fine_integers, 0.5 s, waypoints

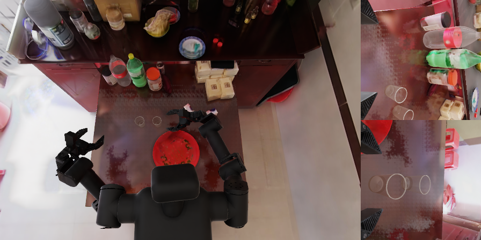R 471 51 103, 4 85 -52, 100 -1 6, 87. L 376 433 233, 74 -34 -58, -40 -91 3, 103. Camera 66 -18 1357, 31 -2 -95, -2 -100 1
47148,5129,10321,-15952,-16380,-9598,8724,37553,43302,23288,25640,-5191,13104,10300

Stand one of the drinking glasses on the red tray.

48606,6255,8926,-15871,-15787,-9184,8806,37553,43302,23288,25640,-5191,13104,10300
